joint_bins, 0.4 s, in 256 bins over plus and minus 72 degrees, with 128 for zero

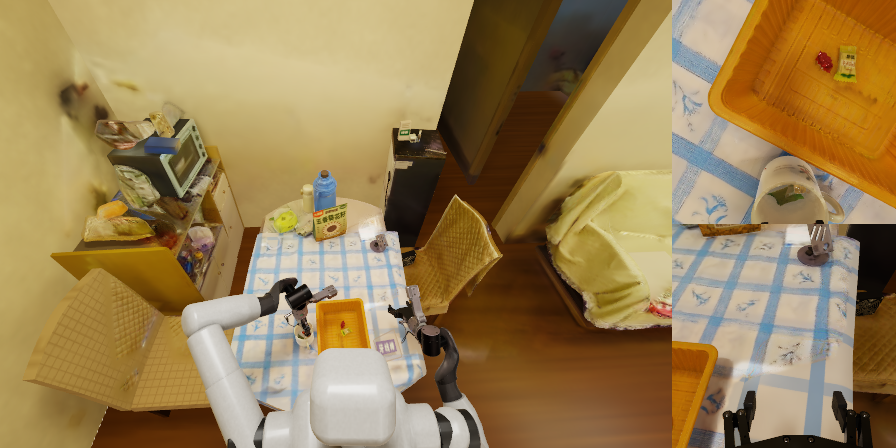R joints -10 28 3 -126 40 58 -12, 454 -246 166, 79 16 -59, 18 -98 -2, 71. L joints -109 30 130 -98 -106 59 2, 395 152 118, 0 0 -100, -83 -56 1, 44. Camera -78 46 1254, 68 -3 -74, -3 -100 1

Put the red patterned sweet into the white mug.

128 128 128 128 128 128 128 255 131 127 129 130 129 125 128 0
